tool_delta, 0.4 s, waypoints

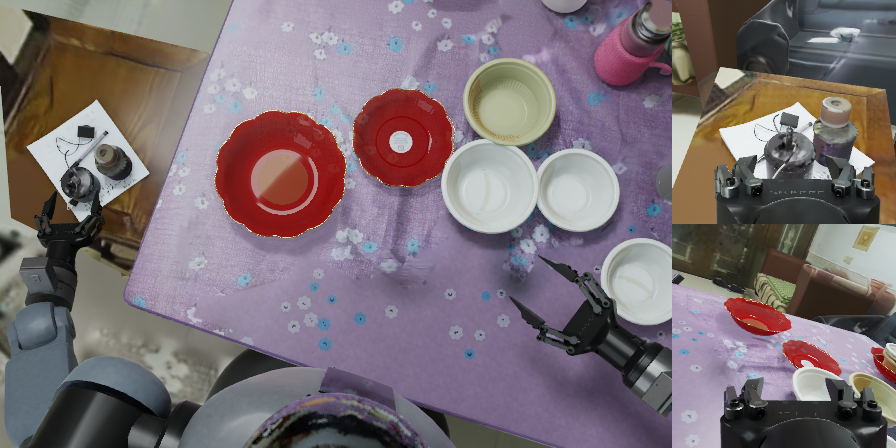R 268 1056 122, -69 34 64, 53 -37 76, 68. L -483 1380 321, -2 47 88, 100 0 3, 76. Camera 1186, 0 98 19, 100 0 0

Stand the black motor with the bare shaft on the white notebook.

R499500500501500500499 L561472462500499500501
